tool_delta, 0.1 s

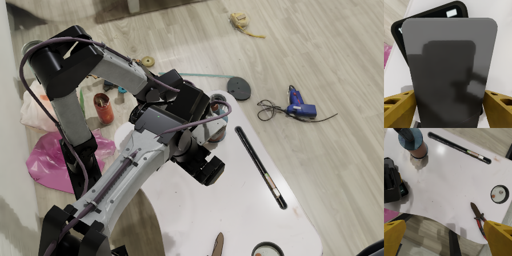R 7 836 444, 26 93 24, 73 -2 -69, 94. L -107 1050 644, 3 100 6, 85 0 -53, 76. Camera 1346, 0 85 53, 100 0 0

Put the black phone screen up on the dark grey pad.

R504471521501498496500 L534483472497508510459
